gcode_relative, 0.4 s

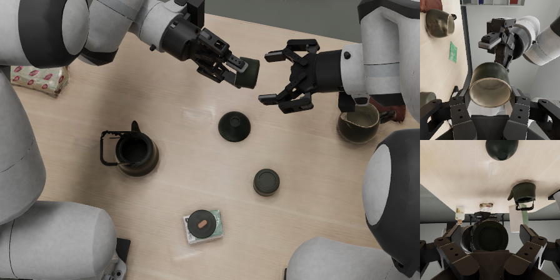R 389 -60 200, -1 88 -48, -100 0 2, 85. L 386 -5 208, -41 -91 -1, 1 -2 100, 54. Camera -57 -27 1050, 33 6 -94, 17 -99 0

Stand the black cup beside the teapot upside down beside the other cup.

T1 G91 G1 X-0.2 Y0.2 Z0.1 A0.1 B-0.1 C0.0 S85.0
T2 G91 G1 X0.3 Y-0.1 Z-0.1 A-0.4 B0.0 C0.0 S13.9
